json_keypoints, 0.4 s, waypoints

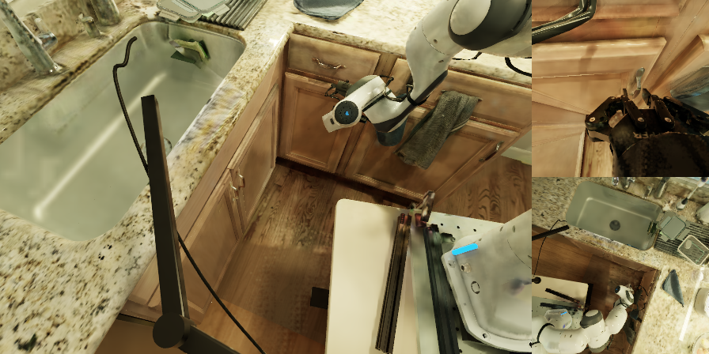R 246 -627 -310, -19 -70 -69, -96 26 -1, 39. Camera 434 240 520, 10 -52 -85, -98 -19 0
{"arm": {"points": [268.4, -543.1, -227.6, 274.3, -634.9, -310.1, 217.6, -619.4, -310.5]}}

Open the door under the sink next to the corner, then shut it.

{"arm": {"points": [315.3, -442.1, -169.0, 332.0, -507.4, -272.5, 275.3, -515.0, -260.4]}}
